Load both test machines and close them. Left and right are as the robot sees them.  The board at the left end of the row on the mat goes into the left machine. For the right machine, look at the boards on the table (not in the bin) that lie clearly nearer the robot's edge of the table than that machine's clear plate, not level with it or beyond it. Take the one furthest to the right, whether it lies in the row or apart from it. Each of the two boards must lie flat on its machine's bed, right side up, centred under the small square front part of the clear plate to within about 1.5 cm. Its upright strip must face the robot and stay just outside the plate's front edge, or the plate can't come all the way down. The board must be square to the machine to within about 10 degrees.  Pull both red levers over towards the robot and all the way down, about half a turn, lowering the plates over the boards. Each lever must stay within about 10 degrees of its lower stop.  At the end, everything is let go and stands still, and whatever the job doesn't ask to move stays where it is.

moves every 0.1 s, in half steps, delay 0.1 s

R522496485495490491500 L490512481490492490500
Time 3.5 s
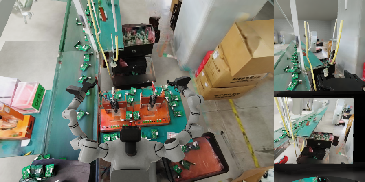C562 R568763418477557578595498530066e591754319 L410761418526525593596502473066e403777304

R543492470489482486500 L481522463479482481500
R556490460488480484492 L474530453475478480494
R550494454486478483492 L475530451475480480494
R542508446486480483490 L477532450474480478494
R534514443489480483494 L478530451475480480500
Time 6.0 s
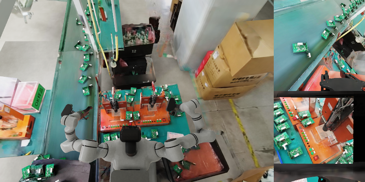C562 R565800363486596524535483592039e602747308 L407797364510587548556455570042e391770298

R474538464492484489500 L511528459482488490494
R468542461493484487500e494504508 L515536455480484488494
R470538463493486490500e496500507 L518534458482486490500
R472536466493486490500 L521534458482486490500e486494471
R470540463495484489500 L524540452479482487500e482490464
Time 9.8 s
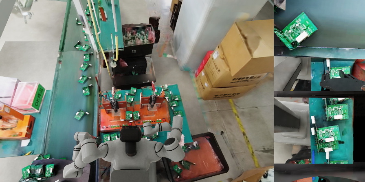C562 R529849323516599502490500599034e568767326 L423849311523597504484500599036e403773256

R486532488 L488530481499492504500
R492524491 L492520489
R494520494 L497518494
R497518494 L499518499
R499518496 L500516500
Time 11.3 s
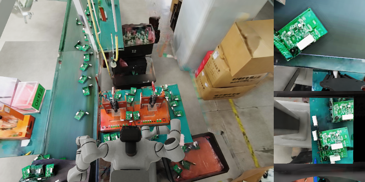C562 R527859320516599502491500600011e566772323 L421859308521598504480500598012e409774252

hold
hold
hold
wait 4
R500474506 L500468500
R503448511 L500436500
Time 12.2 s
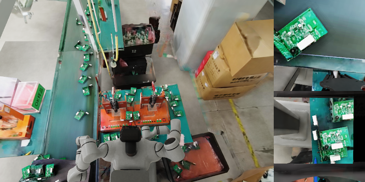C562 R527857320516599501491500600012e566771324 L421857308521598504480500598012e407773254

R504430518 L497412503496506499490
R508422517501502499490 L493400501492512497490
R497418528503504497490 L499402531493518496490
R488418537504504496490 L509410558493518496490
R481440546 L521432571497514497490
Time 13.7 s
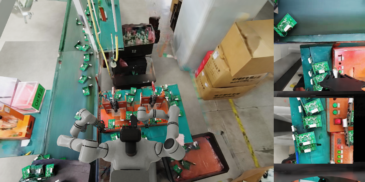C562 R521830349518598502494499600012e558751341 L435826337523597495493507600012e388766302

R492498541 L530516537
R494504539500502503490 L522522537506500500490
R493512551499500504490 L515534544507498502490
R493512556 L519534548506498500490
R495506535500500500490 L514520531
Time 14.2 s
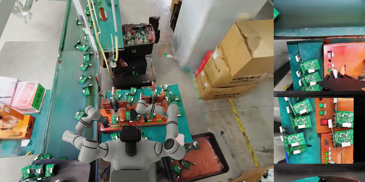C562 R520833361517599502494499600012e555749343 L439834348522598499492503600012e393768308

R494512525 L509512527503498500490
R497518523500498503490 L505512528504498501490
R500520523 L505510528
R501518518499500501490 L505508523503498500490
R498510510 L505506514
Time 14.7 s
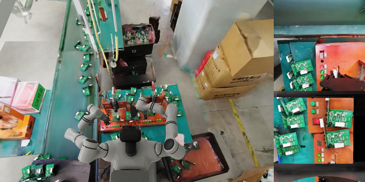C562 R520836366516599502493499600012e554749343 L439837354520598501491501600012e395768310

R500506506 L510506507
R503510506 L513508507
R504512507 L514510509
R506510506 L513508507
R501510504 L510508504
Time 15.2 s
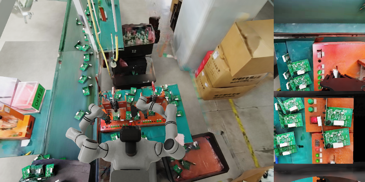C562 R520839368516599501493500600012e553750343 L441839356520598502490500600012e397769311

R501510501 L508510503
R500506500500500500514 L506506503501500499517
R501502501500500500514 L504502501501500499517
R500500503500500500512 L504500501500500500514
L506498500
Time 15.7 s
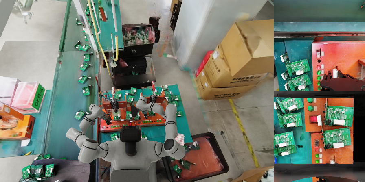C562 R521840368516599501493500600023e553750342 L441840356520598502490500600026e397770311

L506498500
L504500499
L504500501
L504500501
L504500501
L506500500
L506500500
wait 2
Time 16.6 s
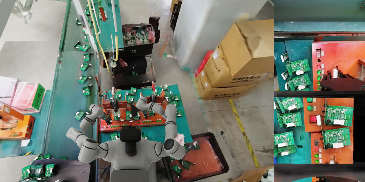C562 R520840368516599501493500600024e553750343 L442840356520598502490500600027e397769311

R493470496499502501500 L497470500
R487440493499504504500 L490442498
R476438476496516510507 L482436493501486496506
R471450456491526517507 L481442483503470492506
R470452446490528521509 L478448474502466490508
R478450449490530521506 L478446474503468489505
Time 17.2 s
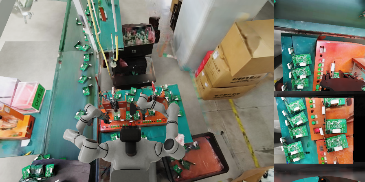C562 R514828361505600495507505600031e557747343 L440827354525597507476499597033e393767309

R487442454491530520508 L476442481504470487507
R497436459491530520505 L473442484503470486505
R512428472493530521507 L473438492502470484506
R524426482494530523505 L475436497502472482500
R537426492494530523507 L476434507503474480506e467472468
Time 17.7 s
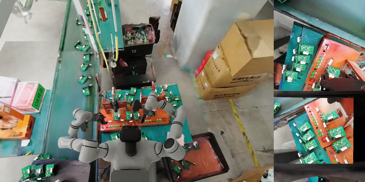C562 R510811351483598489531516594041e569746340 L435811351535592518450501587043e387766300

R544428497494530523500 L474434511505474479500e465468470
R549430505495530524505 L473430524505476476506
R551432509495530524500 L475432526500478475500
R556436515495530524505 L480432531502480473506
R556436518495530524500 L482432534502482470500
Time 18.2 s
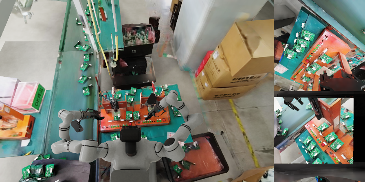C562 R520791352458590492548530582049e588744329 L429793357549582530434512574051e381760295

R559440524494530525506 L484434538501482469505
R559440527495528527500 L488432542499484470500e484472507
R560442531495528527505 L492434544498488469506e486470514
R557444534495528527500 L492436547498490469500
R556446538497528528505 L496438548496492467506
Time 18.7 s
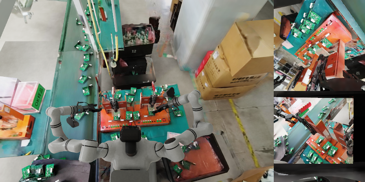C562 R534773361434575504558548566057e599741317 L426775368567565537431535563060e379754298

R556446541497526528500 L502438548496494467500
R554450548495524530506e514480483 L509442547495494466500
R551450553497522531500e510478493 L515446547492496466500
R544458557497522528500 L523456541492498469500
R531462559498520527500 L532462536491500473500
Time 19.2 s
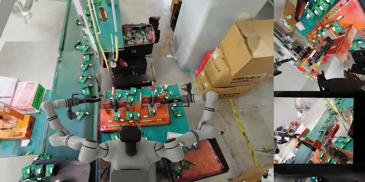C562 R547760374418554519555565553064e601738314 L428762380581545538441558557063e380751308

R519472543498512521500 L528474526493500479500
R506480550498512521500 L534482520493500479500
R499484562497514525500 L541488519489502474500e512508516
R495492552498512521500 L536490515491502479500e510506513
R477504545497510520500 L535492513492500480500
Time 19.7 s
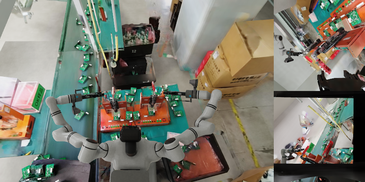C562 R549755387412538528547575546064e599738319 L436758385588532534454572551063e383752313

R464510543497510523500 L539498509491502479500
R464512540497510523500 L538500508489502480500
R480508519498506513500 L523498503495502489500
R480508511498504510500 L517500503496502490500
R477506511500504511500 L517500503493500490500
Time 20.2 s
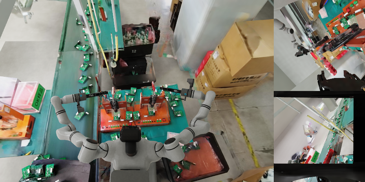C562 R542756396409524535538583541064e594745321 L443758387592521532466582546063e387755316

R477510511498504513500 L518500502493502490500
R483508508498504510500 L514500503497502491500
R484508507498502507500 L513500502497502494500e497498497
R486506505498502507500 L513500502497500494500e494498494
R489506505498502507500 L504498504497498494500
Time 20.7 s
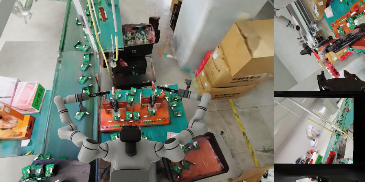C562 R537758398409517537532586540064e592751320 L447758388594516530472586543063e389756317

R489504505500502506500 L506500503497500494500
R489504505499504504500 L508500503497502494500
R493504501 L506498500
R500504500
hold
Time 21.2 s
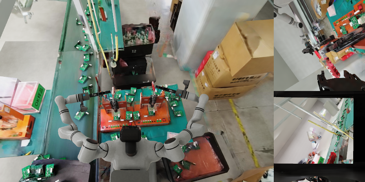C562 R535758399409514539530587538064e591754320 L448758388595514529474587541063e389757317

hold
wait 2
R477504508 L524504508
R454508519 L548508515
R440512522 L561510517
R440512522 L559508518
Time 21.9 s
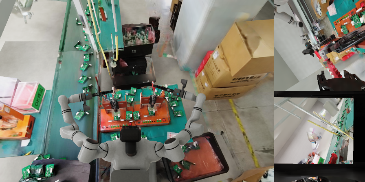C562 R529759403409514539530587538064e589756321 L456759390595514529474587542063e391759317

R465490501514494495493 L537488501514502506493
R486470480529490486493 L513470482528504512493e485496484
R502462470533490485487 L501462472534506512488e475492477
R502460465534488486491 L499460467535506511491
R502466459534488486491 L501466463535506511491
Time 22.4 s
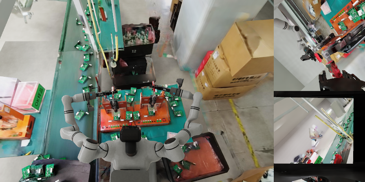C562 R524754399408516536535573558052e589757320 L461754386595516529469573561051e390760315

R501468455534488486495 L502470459535508511495
R502476451534488486493 L502478456534508512494
R501480449534488486495 L502482453534508512500
R502488448533488488494 L502488451534508512495
R501492446533486488500 L504494449534508512500
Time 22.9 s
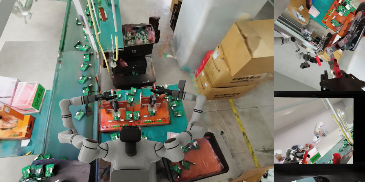C562 R525748388407517532536546581044e591757316 L462748376595517528468546583044e388762309

R501500446531486486495 L505502451534508512495
R501504446533488488500 L505506451532508511500
R502512448533488488500 L504512452532508511500e499516462
R502516448533488488500 L504516452532508511500e501518460
R501522452531488489500 L502520456532508511500
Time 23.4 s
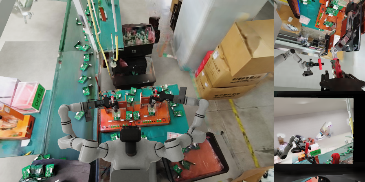C562 R526750375406519527530513594040e593761310 L463750364595519526471514595039e388766301

R501526455531488489500 L504524458532508511500
R502532459531488489500 L504530460532508511500
R504536463533488491500 L502534465532508511500
R503540466533488491505 L502538470532506511505
R502542470531488489505 L502540473532506511505
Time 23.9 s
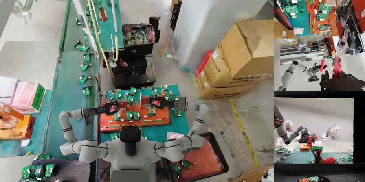C562 R526758365405520522518480596041e591766304 L464757354595521524480480596040e392772293

R502542476533488491506 L500542480531508509507
R500544480531488492500 L500542483531508509500
R502548487530488493506 L500544489531508509506
R500548492531488492505 L500546492531508509500
R499550496531488492507 L500548497531508509506
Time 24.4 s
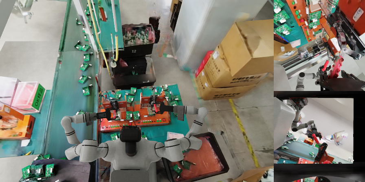C562 R527767361404522518506452588049e588770302 L464767350595522523490452587049e398777288

R499548499531488492505 L501548501531508509505
R497530500516494496500 L501528501515504505500
R497524503514494497506 L501524504514504503506
R497528506521490496505 L498528507521506505505
R497530506517490495500e506492506 L500530508517506506500
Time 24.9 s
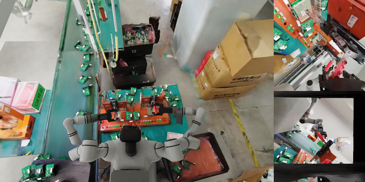C562 R527777362404523515495431572059e586771303 L464777351595523523499431573059e403780287

R497518503509496497500e510492499 L501516504508502503500
R503514506509498497506 L501512504508502503506
R500514506511496497506 L498514507511502503506
R498516507509496497500 L500516508510504504500
R500516506509496497500 L501514507508504503500
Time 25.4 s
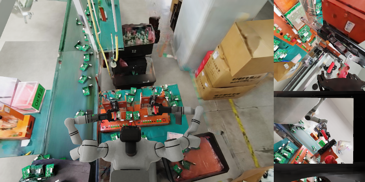C562 R527781363404523514491425565064e586770305 L464781352594524523503425566064e404781288

R499516504509496497500 L500514506510504502500
R499516504509494497500 L498514507508502503500
R497514503506496497500 L500512506506500503500e493496496
R500510500 L501506501
R501506499e509494495 L496502501
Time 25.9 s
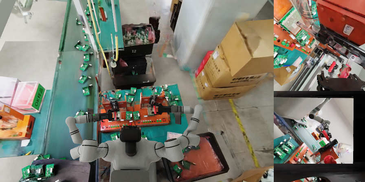C562 R526783365404523513488420559065e586769307 L464783354595524522506420560065e404781289

R500506497e509496495
R501506499
R501506499
R501506499
R501506499
R501506499
R501506499
R503498494 L499494496
R504488490 L499486490
